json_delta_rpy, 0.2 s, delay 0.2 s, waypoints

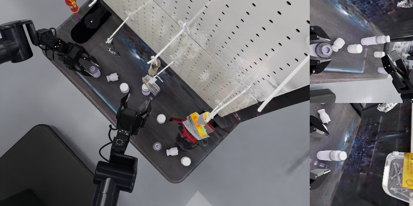R 559 -50 124, 77 40 -50, 46 -89 0, 65. L 519 156 74, 22 -76 -61, -96 -28 -1, 34. Camera 485 -192 1401, 9 8 -99, 73 -69 1

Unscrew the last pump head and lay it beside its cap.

{"right": {"position": {"x": 6.6, "y": -0.5, "z": 3.0}, "rotation": {"roll": 0.1, "pitch": -0.1, "yaw": -1.2}, "grip": 0.62}, "left": {"position": {"x": -0.2, "y": 1.6, "z": -3.3}, "rotation": {"roll": 0.1, "pitch": 0.1, "yaw": -0.6}, "grip": 0.53}}
